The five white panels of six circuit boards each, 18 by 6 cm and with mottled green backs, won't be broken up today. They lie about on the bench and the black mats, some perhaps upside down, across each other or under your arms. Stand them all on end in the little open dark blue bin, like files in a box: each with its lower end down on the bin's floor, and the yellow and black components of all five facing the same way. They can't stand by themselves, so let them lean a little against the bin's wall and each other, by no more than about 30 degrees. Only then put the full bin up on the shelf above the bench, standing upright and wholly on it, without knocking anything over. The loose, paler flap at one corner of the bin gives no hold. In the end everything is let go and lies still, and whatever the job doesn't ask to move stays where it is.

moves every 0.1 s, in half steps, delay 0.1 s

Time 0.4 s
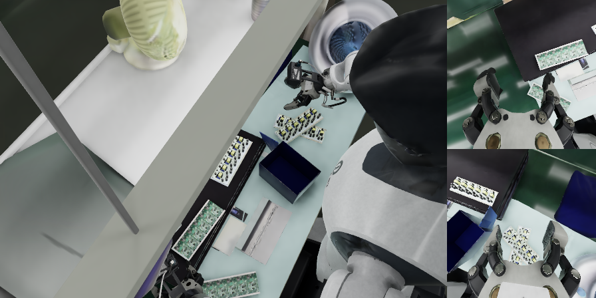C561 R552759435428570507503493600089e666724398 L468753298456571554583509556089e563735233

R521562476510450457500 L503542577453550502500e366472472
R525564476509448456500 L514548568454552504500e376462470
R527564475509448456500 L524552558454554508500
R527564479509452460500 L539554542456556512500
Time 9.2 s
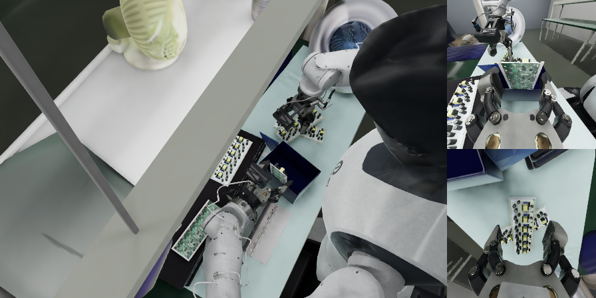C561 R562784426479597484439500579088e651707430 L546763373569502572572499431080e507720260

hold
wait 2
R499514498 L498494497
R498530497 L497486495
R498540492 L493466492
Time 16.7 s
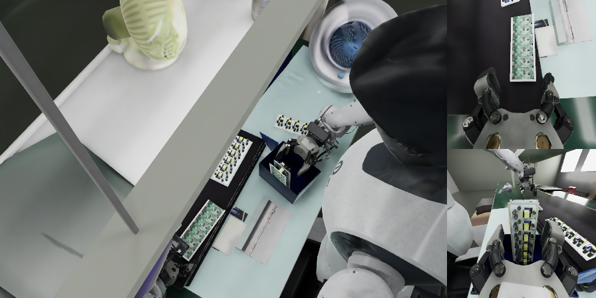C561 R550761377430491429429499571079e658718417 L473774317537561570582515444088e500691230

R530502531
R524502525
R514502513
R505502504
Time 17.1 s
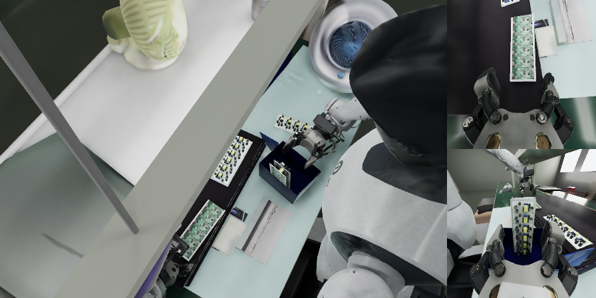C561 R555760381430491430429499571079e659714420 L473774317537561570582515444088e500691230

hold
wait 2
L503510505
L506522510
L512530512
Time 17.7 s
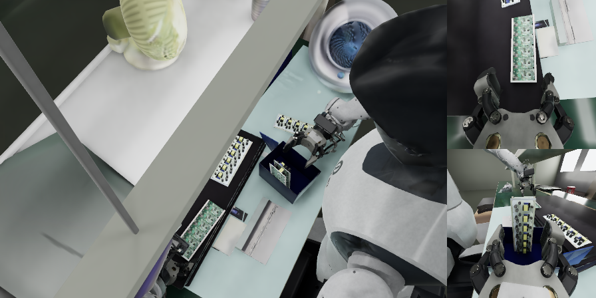C561 R555761382430492430429499571079e659713420 L473775318537560571582516444088e500692231

L512534509
L507524505497500499492
L503514501497500499492
L501508497497500499460
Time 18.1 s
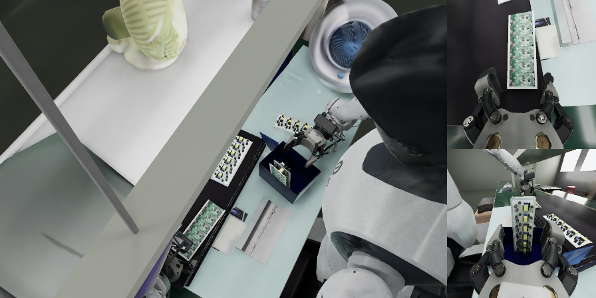C561 R555761382430492430429499571079e659713420 L475779320537560571581515444081e499693233

L501506497497500499460e494490506
L501506497498498501460e493490504
L500504496498500501460
L500504496498500501460
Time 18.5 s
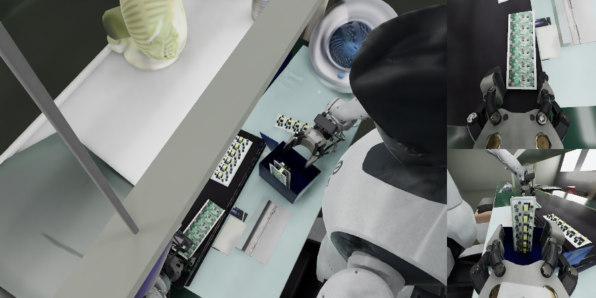C561 R555761382430492430429499571079e659713420 L475779320537561571582515444068e499693234

L500504496500500500460
L500504496
L500504496
hold
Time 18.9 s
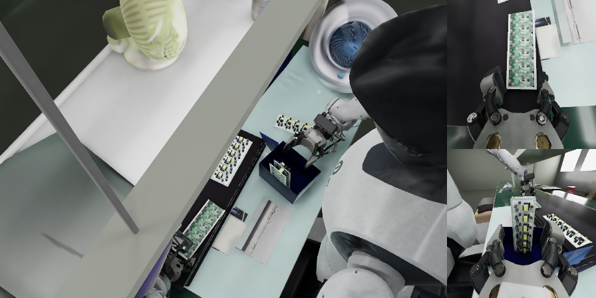C561 R555761382430492430429499571079e659713420 L475780320537560571582515444068e499693234

hold
R497492499490504499508 L499494498
R494484501480506498508 L499488498
R485468502462508499506 L511462507500496493490
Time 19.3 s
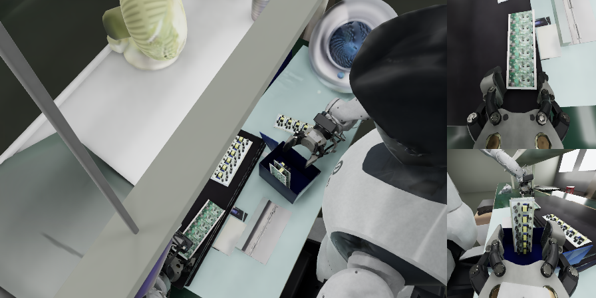C561 R554759382428488432431505572085e659714419 L475779320537561570582515444068e499692233

R477456504450512497500 L522440517504492486490
R472450504441516495500e496518489 L548426544509488476490
R471446503439516494500e495514491 L571428558510484469490
R469446499439512494500 L587432563508486463490
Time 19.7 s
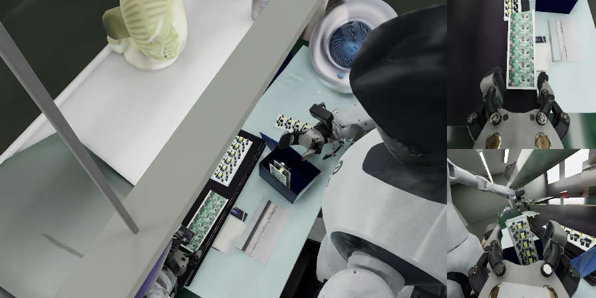C561 R549749384420466450440537571087e659718416 L484768326539553575588502453068e501689229

R465442500438512492500 L589436562506488459490
R463446501440504493500 L587436563504490459490
R466450501442498496500e479512508 L585438562503492457490
R471464503459496501500e475510512 L580434562502496455490
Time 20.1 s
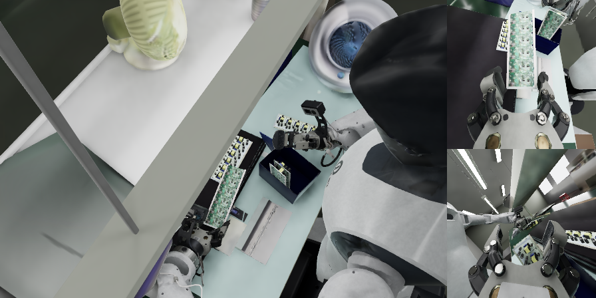C561 R542738386416453473446568550087e658720415 L501756338546538580589474461068e501689228

R479476496474492503500 L579432560501498453490
R487488498488496503500 L573434557501502453490
R495496499 L568438553502502455490
L551452540501502467490
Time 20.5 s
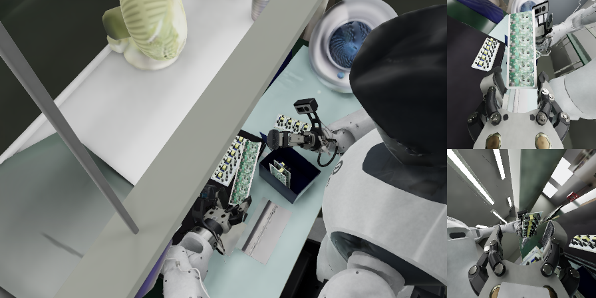C561 R539735385417449476444572541087e655722416 L516743350556521580574445463068e498689233

Re490492515 L534466527501502478490
Re490492515 L514482515501502490490
L504490507
L498494504
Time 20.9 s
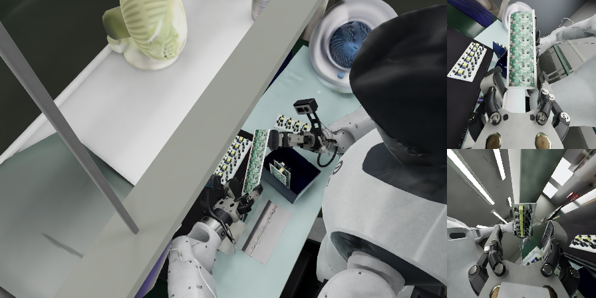C561 R539735385417449475444572540087e654721417 L521740352559516579568438461068e497689236

L498494504
L498494504
L498494504
L498494504
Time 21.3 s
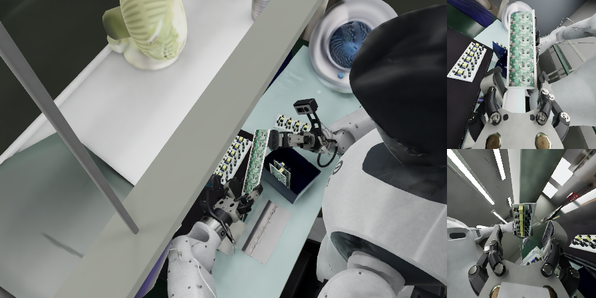C561 R539735385417449476444572540087e654721417 L521740352559516579568438461068e497689236

L499496503
hold
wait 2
R486492496
R472484491
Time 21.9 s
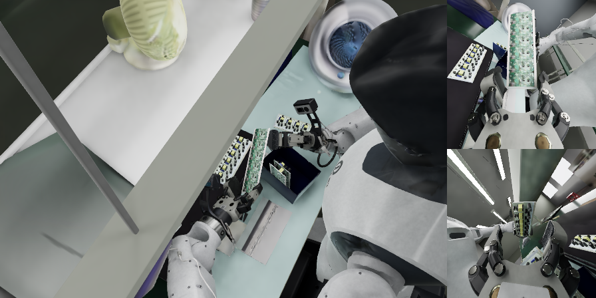C561 R538735385417450476444572541087e653722417 L521739353559515579568438461068e497689236

R460472486
R456468484
R464472486
R472476488
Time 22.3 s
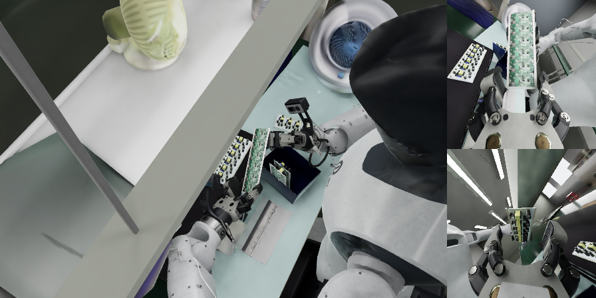C561 R530731383417450476444572541087e650724418 L521739353559515579568438461068e497689236

R484486493499498503492
R493490495499498503492e486500508
R496496498498500501460e490496510
R499498498500500500460
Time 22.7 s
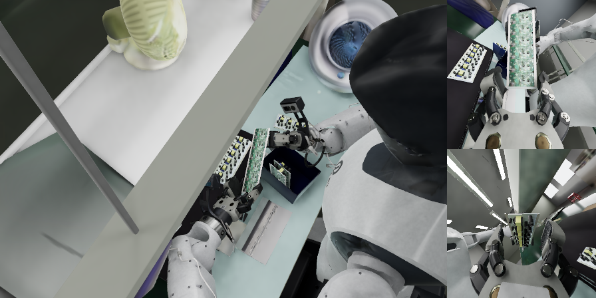C561 R528729382418449476443572540068e648725418 L521739353559515579568438461068e497689236

R499498498500500500460
R500498500500500500460
R500498500500500500460
R500498500500500500460
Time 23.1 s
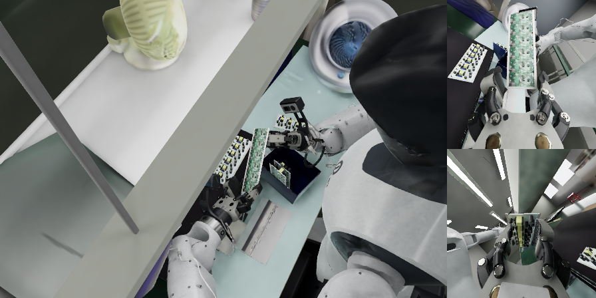C561 R528729382418449475443572541044e647724419 L520739353559515580568438462068e497689236

R500500500500500500460 L502500499502500499521
L500500500502500499521
L500500500500500500518
hold
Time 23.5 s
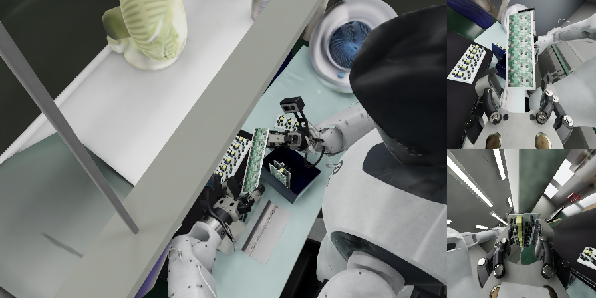C561 R528729382418449475443572541044e647724419 L521739353559514579568438461087e497689236

hold
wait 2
R501496506 L493500492
R503494512 L489498485
R511480526512496500490 L476494467
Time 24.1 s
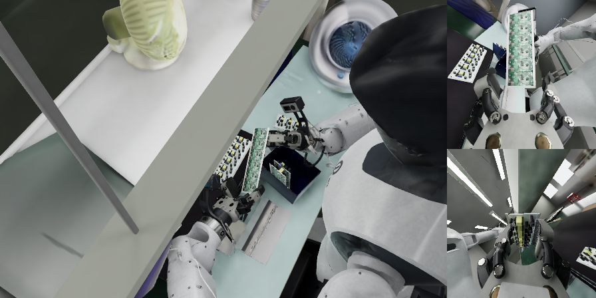C561 R528729383417449476444572541044e648721421 L520739352559515580568438461088e498689234

R518466538523492500490 L466492453
R525446534543486503490 L478510446500498523500
R532434519558482501490 L499524447501498546500
R546428512563480498490 L531534454511512551500
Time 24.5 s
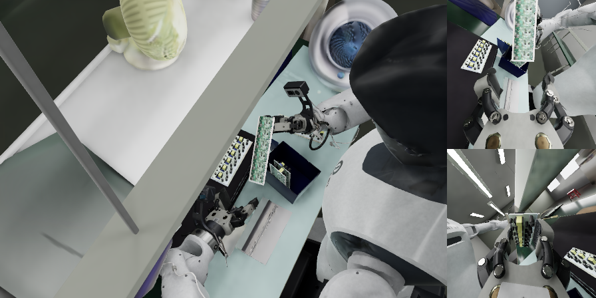C561 R533720389420459456440559554044e650702430 L516741341555525580578451461088e501686228

R556430509564478495490 L548546458517526553500
R569452506564480495490 L548552458517536546500
R580470507563482493490 L539546459516538539500e508522498
R573522494560488495490 L521532469511532526500e500518504
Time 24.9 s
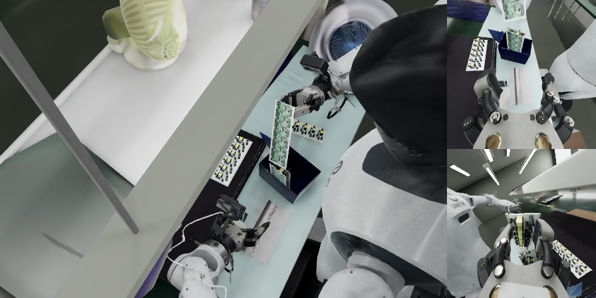C561 R547709391427488432433533566044e650667436 L524751332562537569577487438088e504687224

R562562483557492499490 L511516480505524513500
R545584474545494502490e495482496 L502508492501512506500
R530590471538496506490
R519574473525498504490
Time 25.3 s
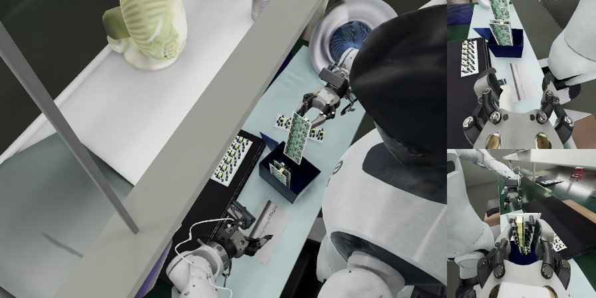C561 R556725387430513429429505571044e649653433 L526754330567539563571493430088e504689224

R513550479515498503490
R506524490505500501490 Le491488508
R502506496 Le491488508
hold
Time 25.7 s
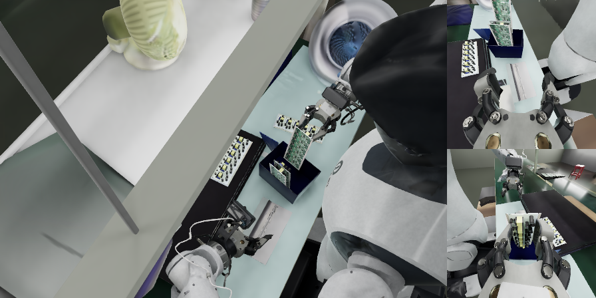C561 R558732385430517430429499570044e648657434 L526753330567540563570493429088e503688225

hold
hold
hold
hold
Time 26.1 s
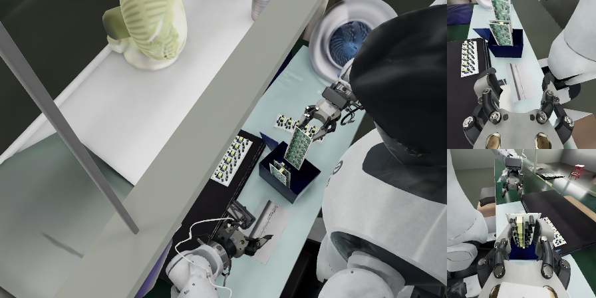C561 R558732385430517430429499571044e648657434 L526754330567540563570493429088e503687225

hold
hold
hold
R496516493505500497490
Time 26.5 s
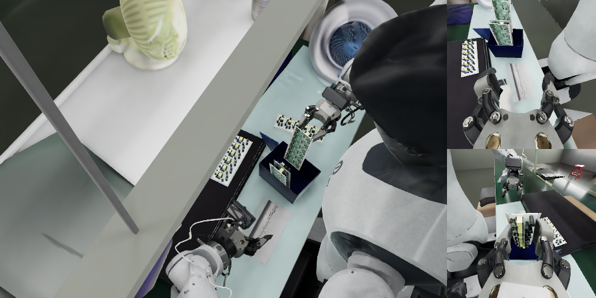C561 R558732385430516430429500571044e649658435 L526753330567540563570493429088e503687225

R490532487508500493490
R482548481510498490490
R477562476513500486490
R476562475512500488490
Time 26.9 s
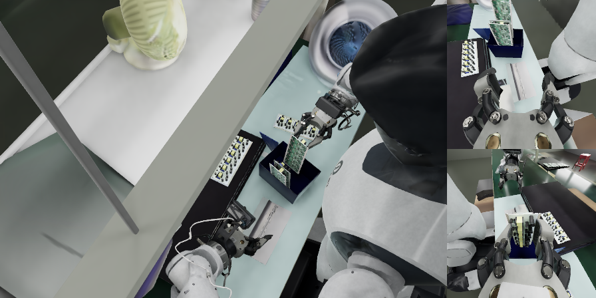C561 R555742381432529432429500571044e649665436 L526753330567540563570493429088e503687225

R477560476510500490490
R479550484509500492490
R483540487509500492490
R489530493506500494490
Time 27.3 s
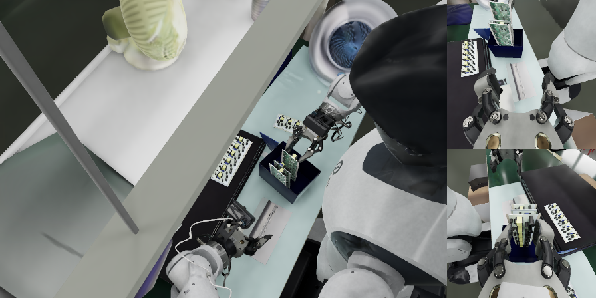C561 R551754378435539435429500571044e650677437 L526753330567540563570493429088e503687225

R493524495
R496518500
R498512501
R499506503500500500537
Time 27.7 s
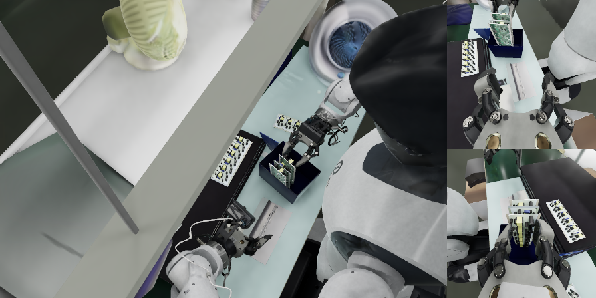C561 R551757377435539435429500571044e651682436 L526753330567540563570493429088e503687225

R501504502500500500537
R500502500500500500531
R500502500502500499512
hold
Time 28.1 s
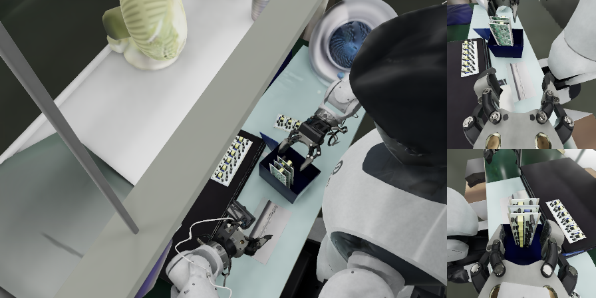C561 R551757377435540435429500571078e651683436 L526753330567540563570493429088e503687225

hold
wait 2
R507498508
R513496514
R527494531
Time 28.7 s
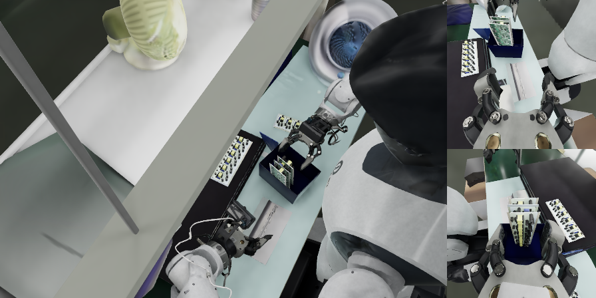C561 R551757378435539435429499570079e651679437 L526753330567540563570493429088e503687225

R538490545501502497500
R524512574508520482509
R506530589513534467509
R489536592514540464505
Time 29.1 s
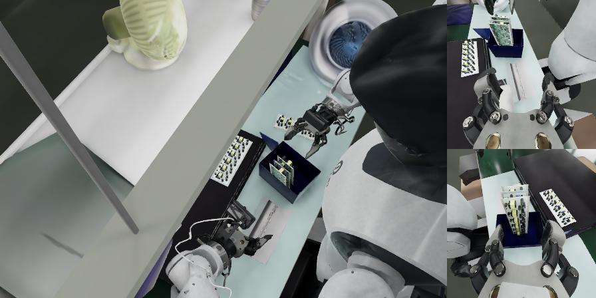C561 R556759392432550446440505580086e649668437 L526753330567540563570493429088e503687225

R475540596515544466500
R470538596515544466500
R469534594512544465500
R476532595509546464500
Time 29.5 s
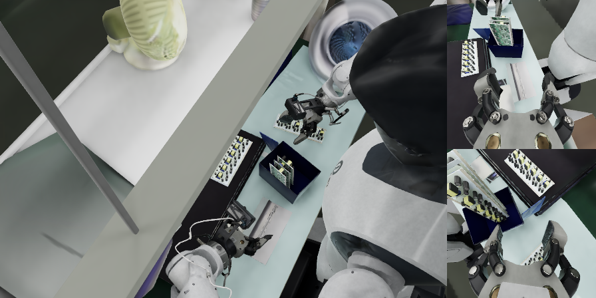C561 R552768412437573475471508595087e649669437 L526753330567540563570493429088e503687225

R483532591509548464500
R499542582507550464500
R507548572505552465500
R515554561503550466500
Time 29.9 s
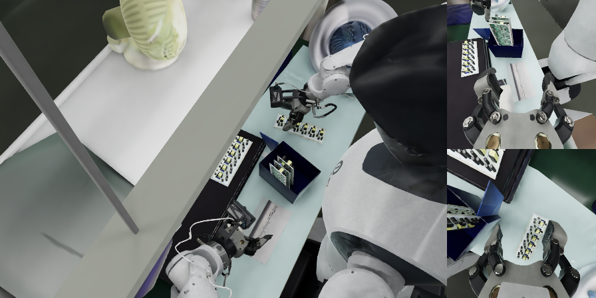C561 R553778430457590501510504599087e650685436 L526753330567540563570493429088e503687225

R515554549501548469500
R507544533500536479500
R503534517497522488500
R500516507499510494500
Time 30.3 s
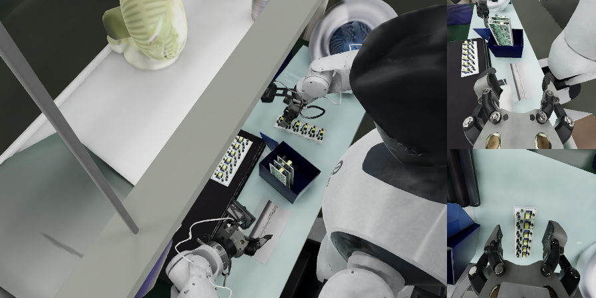C561 R556788438475596510536500593087e648703433 L526753330567540563570493429088e503687225

R498504504e498518492
Re501510495
hold
hold
